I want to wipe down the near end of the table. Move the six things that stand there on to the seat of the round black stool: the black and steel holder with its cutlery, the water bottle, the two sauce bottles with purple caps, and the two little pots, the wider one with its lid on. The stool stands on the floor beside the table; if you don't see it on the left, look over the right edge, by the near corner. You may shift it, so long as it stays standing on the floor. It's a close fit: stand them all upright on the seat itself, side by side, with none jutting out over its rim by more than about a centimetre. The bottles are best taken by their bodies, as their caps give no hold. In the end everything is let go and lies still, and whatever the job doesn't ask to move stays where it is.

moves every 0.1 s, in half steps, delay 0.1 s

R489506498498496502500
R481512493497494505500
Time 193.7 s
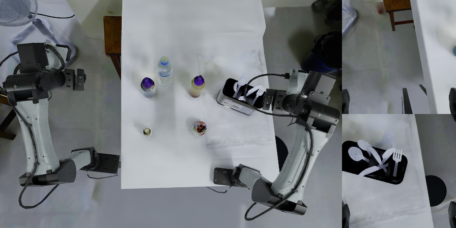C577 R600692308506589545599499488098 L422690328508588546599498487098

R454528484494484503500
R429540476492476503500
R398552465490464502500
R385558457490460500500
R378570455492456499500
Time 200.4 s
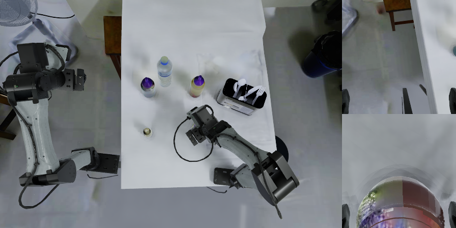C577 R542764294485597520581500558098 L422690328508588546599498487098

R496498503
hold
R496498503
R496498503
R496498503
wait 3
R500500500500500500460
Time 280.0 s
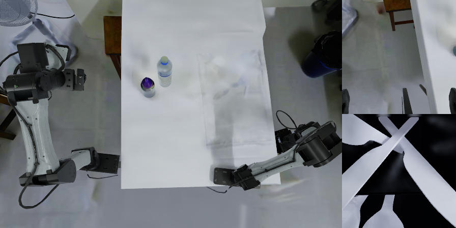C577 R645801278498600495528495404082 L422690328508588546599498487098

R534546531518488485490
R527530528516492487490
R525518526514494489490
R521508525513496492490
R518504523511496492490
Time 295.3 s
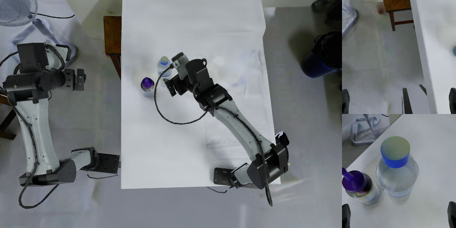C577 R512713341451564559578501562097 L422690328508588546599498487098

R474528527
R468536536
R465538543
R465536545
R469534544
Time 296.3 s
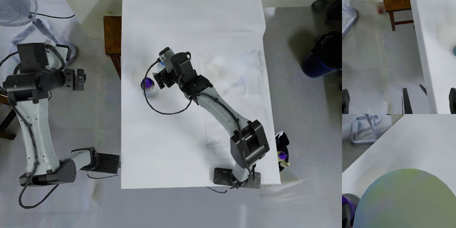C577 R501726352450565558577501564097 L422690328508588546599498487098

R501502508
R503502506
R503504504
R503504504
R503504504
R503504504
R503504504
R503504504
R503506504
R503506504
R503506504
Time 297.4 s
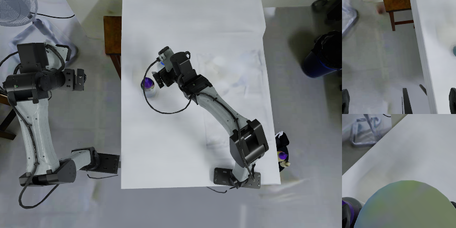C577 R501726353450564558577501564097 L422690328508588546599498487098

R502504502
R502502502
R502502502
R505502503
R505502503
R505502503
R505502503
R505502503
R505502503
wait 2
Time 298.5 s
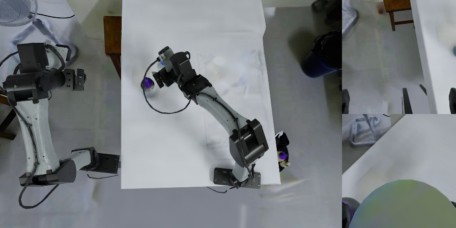C577 R501727353451564559577501563097 L422690328508588546599498487098

hold
hold
R500500500500502500460
R500500500500500500460
R500500500500500500460
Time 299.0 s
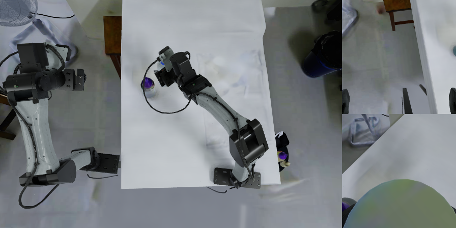C577 R501727354451564559578501563080 L422690328508588546599498487098

R498500498500500500460
R498500498500498500460
R498502498500498500460
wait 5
R498492498
R498484498
R500464498
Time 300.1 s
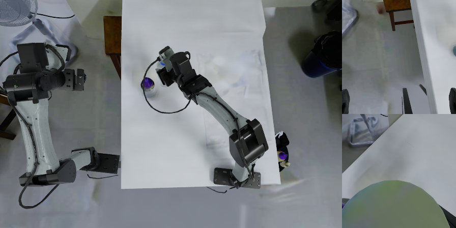C577 R501727354452564560578501562062 L422690328508588546599498487098

R504444497
R521418494
R536396496507498503490
R569388490509498505490
R602380482511498506490
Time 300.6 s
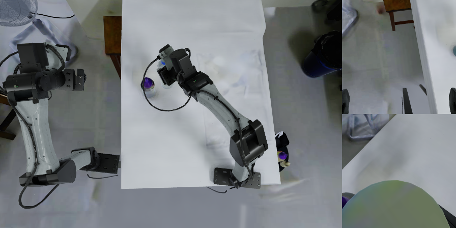C577 R504725353454569555578502562062 L422690328508588546599498487098

R635382470516496509490
R651400457518494509490
R656436442513492506490
R649462437511490504490
R642472432509488505490
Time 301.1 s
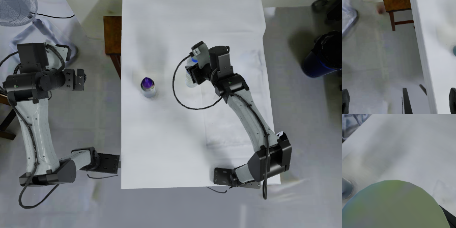C577 R534714350457568559582502558062 L422690328508588546599498487098

R638472429511488504490
R634464430513490506490
R632462430515490505490
R630462430515492503490
R628466431513494504490
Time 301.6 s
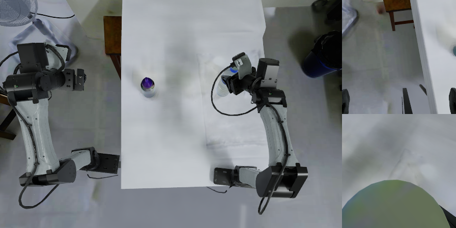C577 R569715340461568561585502552062 L422690328508588546599498487098

R624470429513496504490
R620470430511498504490
R618468430511502504490
R616464435513504504490
R617468441513506504490
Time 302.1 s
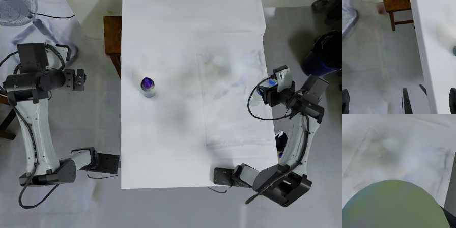C577 R603715328470569566592501540062 L422690328508588546599498487098

R618478443513506504490
R613494437511506504490
R608502434511504504490
R600518432513502504490
R593528431515500503490
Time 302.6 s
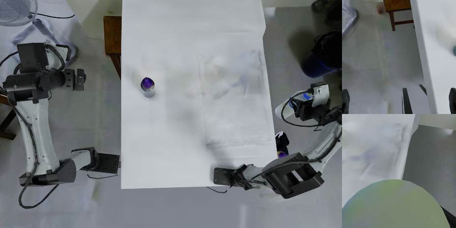C577 R635719315482569570597500525062 L422690328508588546599498487098

R583546432515498503490
R578556437517496503490
R575566442517494503490
R574572446518494501490
R576576448520496498490
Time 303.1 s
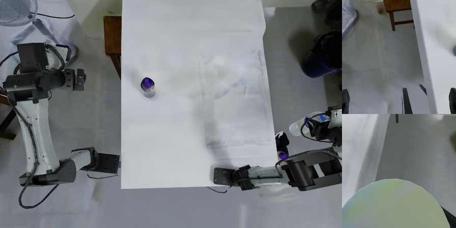C577 R656735300485570570598502518062 L422690328508588546599498487098

R574576448520498498490
R576576448520502498490
R576574448520504498490
R572574451518506499490
R569574451518508499490
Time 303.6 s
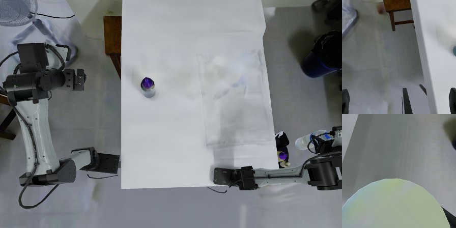C577 R675760285488570570599502515062 L422690328508588546599498487098

R554572462518508501490
R541568470519508503490
R524558486519504503490
R513548496517504503490
R501528508517502503490
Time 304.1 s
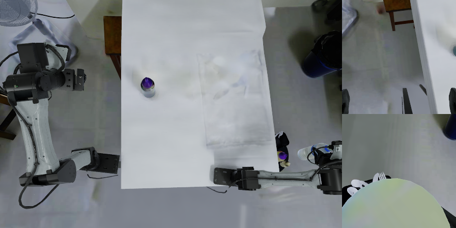C577 R688785273495570571600500508062 L422690328508588546599498487098

R496516513517500505490
R496500513517500505490
R494490513517500505490
R490480514517500507490
R488472514517500507490
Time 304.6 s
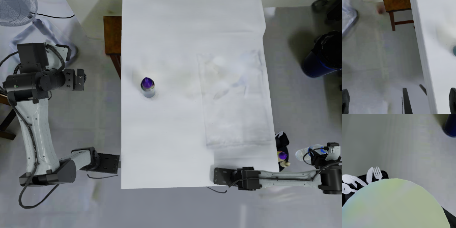C577 R690793272496570571600498508062 L422690328508588546599498487098

R486470513518500509490
R484470513518500509490
R484470513518500509490
R482470515518502511490
R482470515518502511490
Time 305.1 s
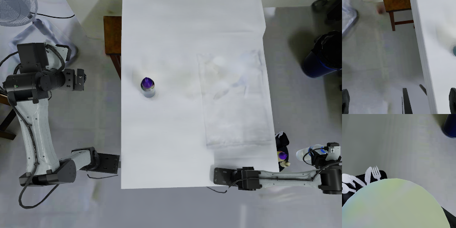C577 R691793272496570571600497508062 L422690328508588546599498487098

R482470515518502511490
R482470513518502511490
R480470514518502511490
R480470514518500511490
R480470516518500511490
R480470516519502513490
R480470514519502513490
R480470514519502513490
R480470514518502511490
R478470516519500513490
R478470516519500513490
R478470516519502513490
R478470514519502513490
R478470514519502513490
R478470514519502513490
R478470516519500513490
R478470516519500513490
R478472514516500511490
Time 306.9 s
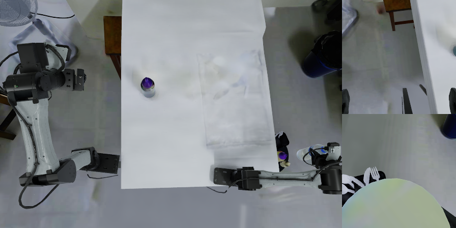C577 R691793273497569572600496508062 L422690328508588546599498487098

R482474513514500512490
R482474513514500510490
R482474513514500510490
R484474511514502510490
R484474511514502510490
R484474511514502510490
R482474511514500510490
R482474511514500510490
R484476511512500510490
R486478511512500508490
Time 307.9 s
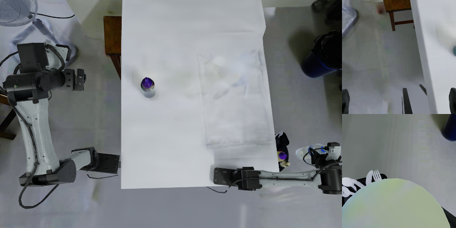C577 R690792273496568573600498508062 L422690328508588546599498487098

R486478511512500508490
R488480510511500506490
R487480508509500506490
R487480508509500506490
R487480508509500506490
R487480508509500506490
R487480508509500506490
R487480508509500506490
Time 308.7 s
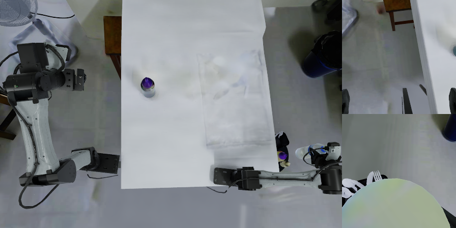C577 R690792274495567574600498508062 L422690328508588546599498487098

R489482508509500506490
R491484506507500505490
R494488503
R498490500
R498492500
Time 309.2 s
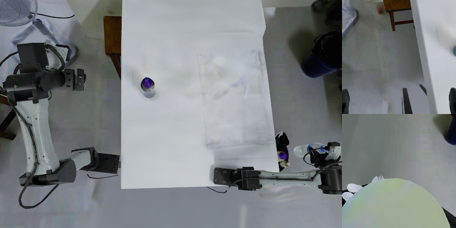C577 R688791275493564576600501508062 L422690328508588546599498487098

R500492500
R500492500
R500492500
R500492500
R500492500
R500492500
R500492500
R500492500
R502494500
R502494500
R502500500
R502506500
R502526500
R502548500
R504574499
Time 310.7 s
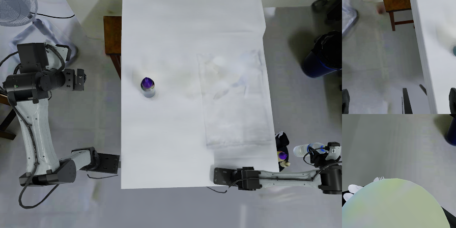C577 R688790275493564577600501508062 L422690328508588546599498487098

R504600499
R506610499
R508608499
R512602498499500494490
R516600497499500492490
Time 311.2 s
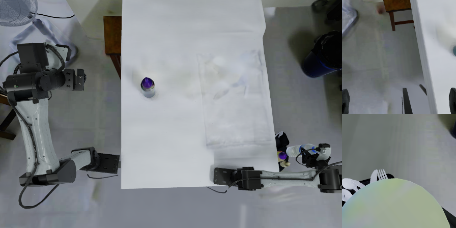C577 R687807275491563577600504508062 L422690328508588546599498487098

R514600498499500492490
R510600498499500494490
R506592499
R504584499
R504570499
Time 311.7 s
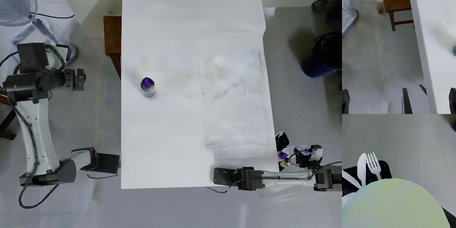C577 R688824275492563577600503508062 L422690328508588546599498487098

R504558499
R502548498
R500542498
R500536498
R498532498
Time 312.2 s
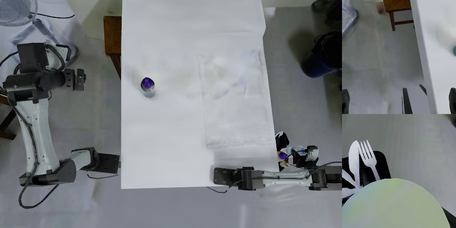C577 R689832275493563577600502508062 L422690328508588546599498487098

R498526498
R496522499
R498522498
R496520499
R496520499
R496520499
R496520499
R496520499
R496520499
R496520499
